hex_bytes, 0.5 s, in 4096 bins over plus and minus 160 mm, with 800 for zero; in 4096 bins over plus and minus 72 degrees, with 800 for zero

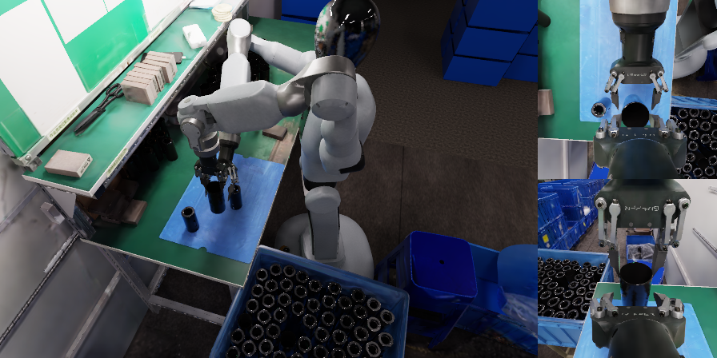R -173 899 668, -20 57 -80, -97 0 24, 76. L -176 848 666, 0 100 1, 97 0 -24, 52. Camera 1093, 0 77 64, 100 0 0

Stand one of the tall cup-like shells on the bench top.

80280A84C8037F77FCB37800809801800800800B4C
